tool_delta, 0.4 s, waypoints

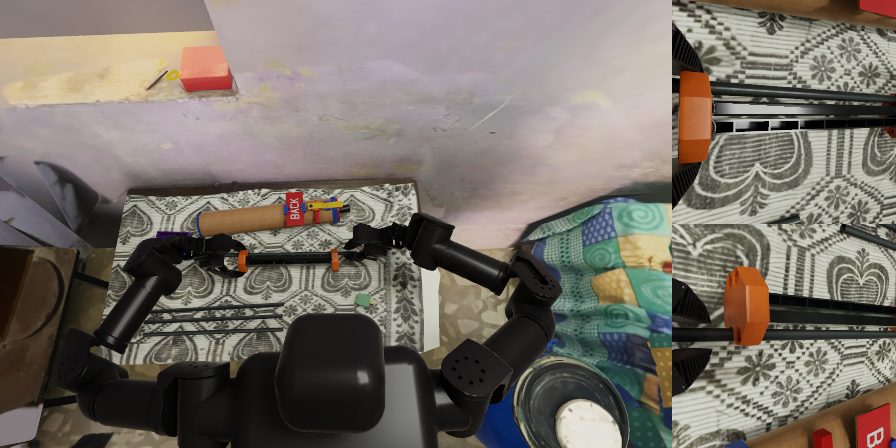R 35 1119 324, -64 77 -1, -3 -1 100, 21. L -302 1114 290, 55 83 1, 2 0 -100, 68. Camera 1153, -1 94 35, 100 1 0

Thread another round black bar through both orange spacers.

R502498477500500499499 L499500500500500500483
